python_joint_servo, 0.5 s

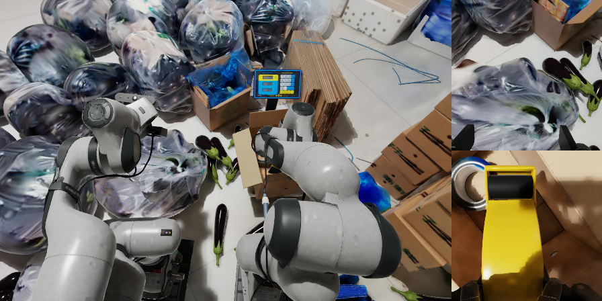R joints 4 -18 -8 -154 -4 136 17, 393 -242 332, 0 -1 -100, -33 -94 1, 53. L joints 8 -63 3 -164 -2 128 11, 351 259 524, 47 0 -88, -1 -100 -1, 89. Camera -135 -48 1277, 51 4 -86, 11 -99 2
right.servo_j([0.062, -0.316, -0.145, -2.691, -0.072, 2.375, 0.304])
right.gripper.move(0.053)
left.servo_j([0.135, -1.105, 0.047, -2.863, -0.038, 2.241, 0.186])
left.gripper.move(0.089)

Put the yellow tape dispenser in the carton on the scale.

right.servo_j([0.076, -0.113, -0.148, -2.750, -0.044, 2.640, 0.301])
right.gripper.move(0.013)
